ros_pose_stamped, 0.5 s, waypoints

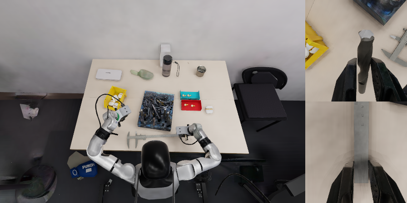R 239 -194 13, 2 41 -91, 100 -1 1, 17. L 325 181 177, 30 -26 -92, -87 -46 -16, 16. Camera -29 12 1076, 45 -2 -89, -6 -100 -1
right_pose: {position: {x: 0.2390, y: -0.1936, z: 0.0132}, orientation: {x: -0.695, y: -0.687, z: -0.154, w: 0.144}}
right_gripper: {position: 0.0169}
left_pose: {position: {x: 0.3254, y: 0.1812, z: 0.1767}, orientation: {x: 0.832, y: -0.517, z: 0.200, w: 0.029}}
left_gripper: {position: 0.0158}

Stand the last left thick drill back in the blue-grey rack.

right_gripper: {position: 0.0000}
left_pose: {position: {x: 0.3196, y: 0.1184, z: 0.2399}, orientation: {x: 0.792, y: -0.381, z: 0.451, w: 0.155}}
left_gripper: {position: 0.0000}
